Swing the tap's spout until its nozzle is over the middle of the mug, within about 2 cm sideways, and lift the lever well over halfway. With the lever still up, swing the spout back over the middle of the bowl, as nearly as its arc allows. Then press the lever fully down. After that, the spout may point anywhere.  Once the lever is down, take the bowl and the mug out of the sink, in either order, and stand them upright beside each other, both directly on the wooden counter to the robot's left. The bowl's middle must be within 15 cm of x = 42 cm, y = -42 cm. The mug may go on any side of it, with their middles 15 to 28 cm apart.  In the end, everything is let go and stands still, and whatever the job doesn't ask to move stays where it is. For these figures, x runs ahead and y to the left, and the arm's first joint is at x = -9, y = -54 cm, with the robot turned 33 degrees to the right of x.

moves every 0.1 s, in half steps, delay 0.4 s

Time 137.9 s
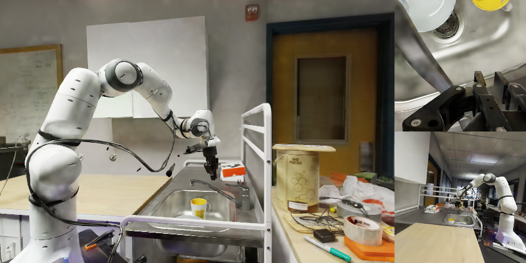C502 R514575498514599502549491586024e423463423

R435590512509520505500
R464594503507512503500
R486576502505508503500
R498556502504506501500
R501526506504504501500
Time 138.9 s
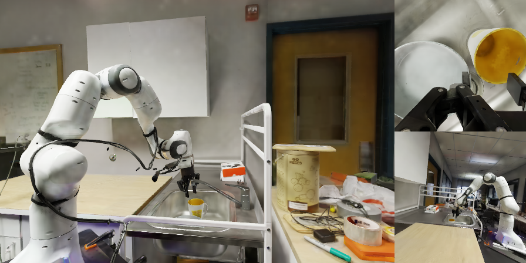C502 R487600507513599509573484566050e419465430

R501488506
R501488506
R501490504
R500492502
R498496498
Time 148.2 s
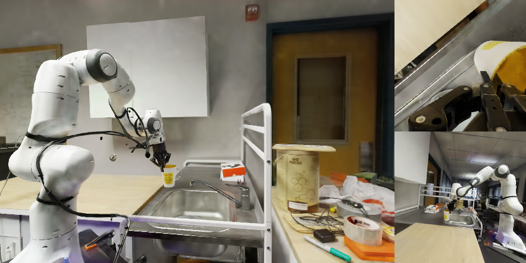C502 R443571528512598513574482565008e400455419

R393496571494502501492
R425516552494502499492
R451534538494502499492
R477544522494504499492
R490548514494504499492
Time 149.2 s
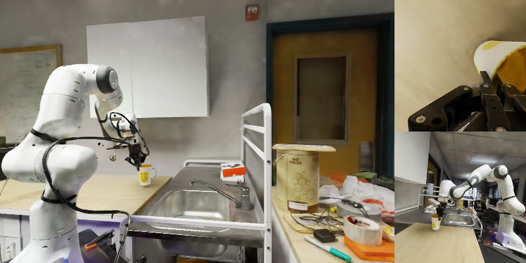C502 R405576549512599511574484565008e394461433

R501510508
R501508506
R501508504
R501508504
R501508504
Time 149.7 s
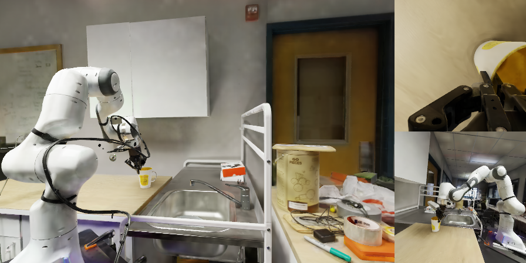C502 R405580549513599510574484565008e394462436

R501508504
R501508504
R500508502
R500508502
R500508500
R500508498
R500508498
R500508498
R500508498498500502540
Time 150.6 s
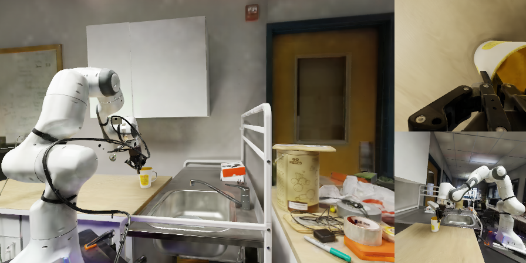C502 R405580550513599511574483565008e394463436

R500508498498500502540
R500508498498500502540
R500500498500500502532
R500492500502500502523
R500488500502500500514
R500490498500500500506
R499492494
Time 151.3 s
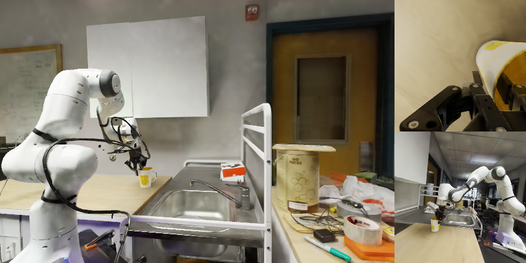C502 R405582550513599510574484565031e394463437

R499494492
R499494492
R499494492
R499496490
R499498490
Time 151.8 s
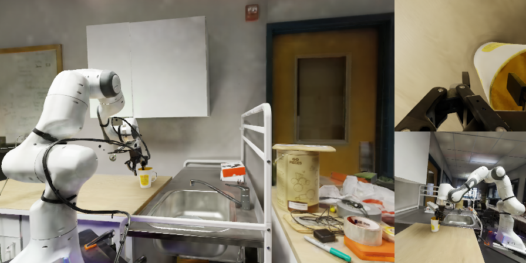C502 R405581551513599511575483565050e394464437

R499500490
R496480488
R494458489
R492420485
R489390483
R514394472497488505500
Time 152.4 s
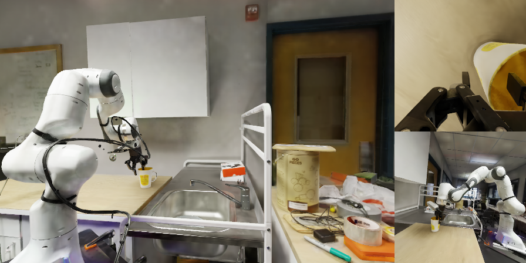C502 R405580551513599511575483565050e394463436

R541410463491476507500
R586460451485460508500
R619504444479450511500
R638536439477444512500
R646550435476440514500
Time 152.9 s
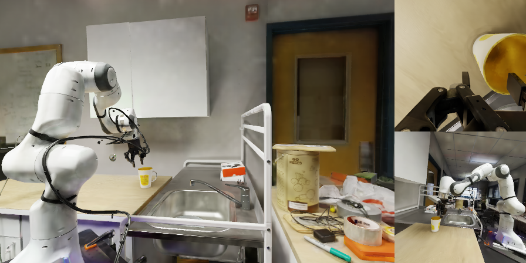C502 R405566547512599509573485566050e394459430

R646554437476438514500
R645554442474438514500
R642554448474438514500
R643554454474436514500
R638566461476438514500
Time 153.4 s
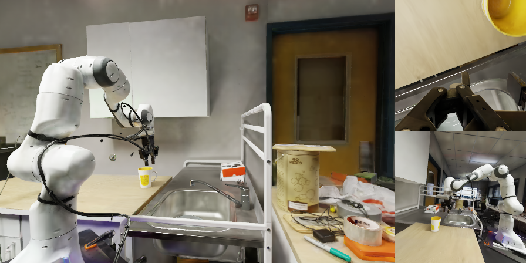C502 R428565534505600498550499587050e400457425

R636578463475440512500
R628602466483456507500
R620624468488472504500
R609644471494484499500
R602656476497490496500
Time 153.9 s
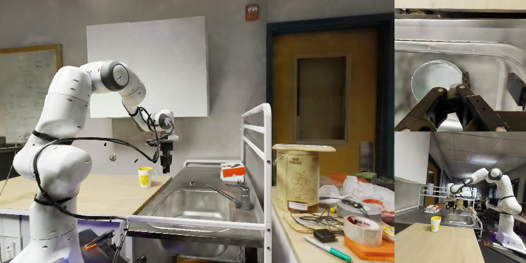C502 R454574519499599483514517598050e409461429

R587646485499492496500
R575634487501492496500
R560600497501492494500
R551572502501494494500
R538542512501494494500
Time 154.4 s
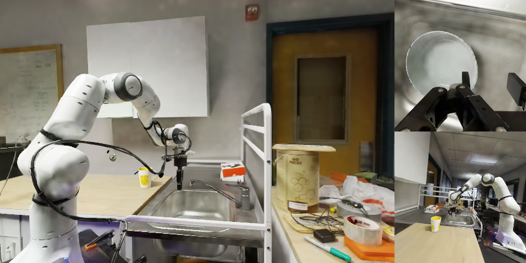C502 R472596509497597477501523597050e419469437

R531522518503494493500
R529512518503492493500
R527510516501492494500
R524512513501494494500
R524512513501494494500
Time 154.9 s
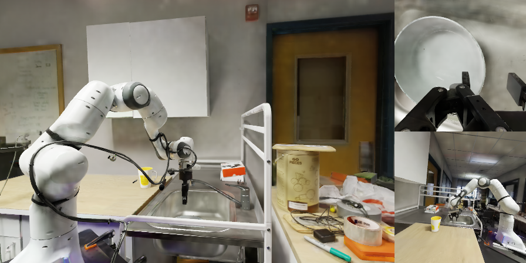C502 R478611506497597476501524597050e425476441

R522514511501494496500
R515512508
R509510505
R503504504
hold
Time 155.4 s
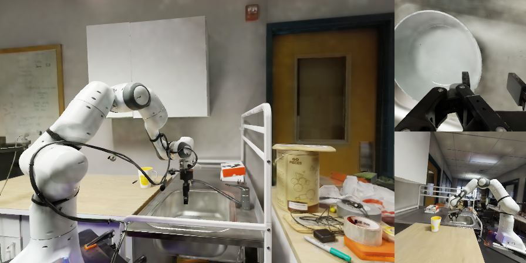C502 R480611507499597477499523597050e425477442

R498496500
R498496498
R497496496
R497496496
R497496496
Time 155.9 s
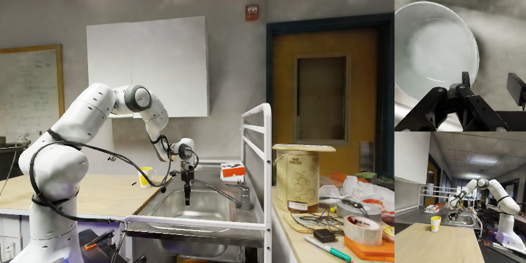C502 R482613508500597477498523597050e425479443

R497498496
R497498496
R497498496
R497498496
R497498496
R497498496
R497498496
R497498496
R497498496
R497518492
R498538488
R499564482
R502588484
R504594485
R506592489
R507574495
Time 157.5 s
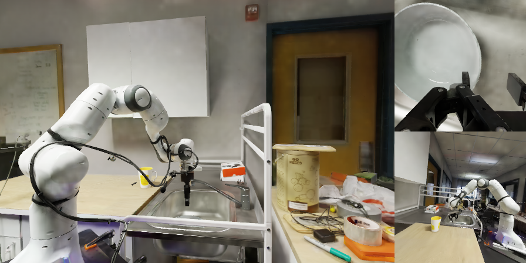C502 R481614507500597477498523597050e426479444

R508558501
R509542505
R509532507
R509526507
R509522507
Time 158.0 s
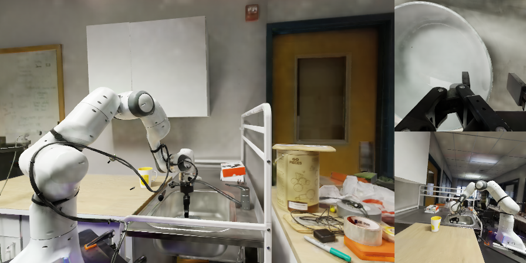C502 R481628502500597476498524597050e428484446

R509520509502500498460
R509518509502500498460
R509518509502500498460
R507516509502500498462
R507516509502500498471
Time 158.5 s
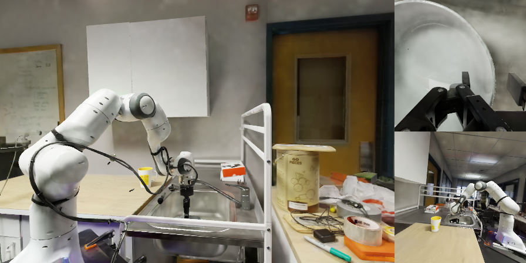C502 R481631502500597477498523597049e429486447

R507516507500500498481
R507512507500500500490
R505508505500502500493
R505508505500502500493
R505508505500502500493
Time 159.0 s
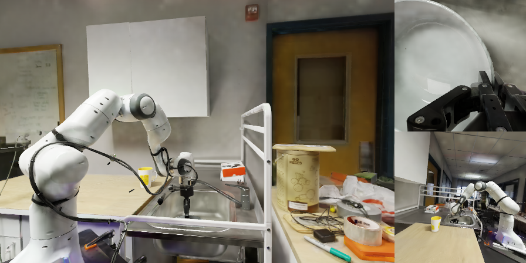C502 R481632502500597477498523597008e429486447

R505508505
R505508505
R505508505
R505508505
R503492510
R504476514
R500442528
R496410541
R484378567
R471354587
R458344608
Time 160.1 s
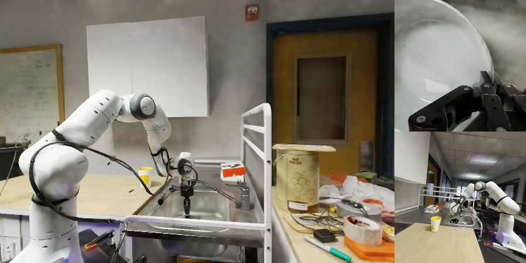C502 R482631503501598478498522598007e429486447

R449346617496504503493
R433352607497504505493
R421360593497504505493
R415374564495504505493
R411386540495506505493
